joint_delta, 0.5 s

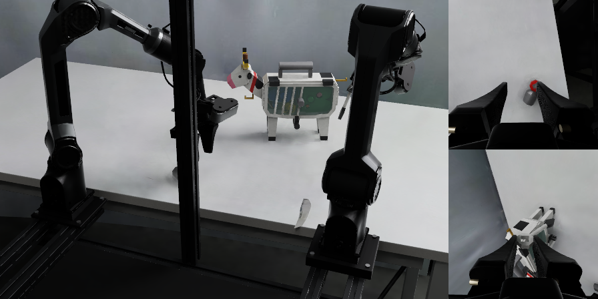R joints -6 99 -64 58 41 33, 432 -263 176, 59 45 -68, -78 9 -62, 25. L joints -46 94 -55 -5 50 60, 177 52 78, -12 -15 -98, -94 33 6, 45. Camera -943 -322 740, 84 24 -49, 27 -96 0

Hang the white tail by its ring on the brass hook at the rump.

R531582380429460433475 L439484550664520469501
